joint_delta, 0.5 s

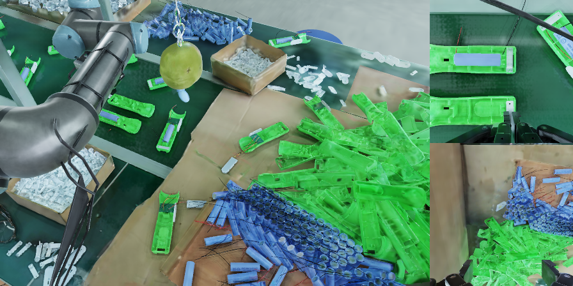R joints 46 -128 110 -94 -71 -42, 369 -288 417, 48 -2 -88, -2 100 -3, 87. L joints 111 -28 36 -98 -90 21, 754 668 40, 0 0 -100, -1 100 0, 6. Camera 160 -10 773, 57 28 -77, 45 -89 0

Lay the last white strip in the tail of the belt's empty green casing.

R500500500500500500501 L500503507491500500494
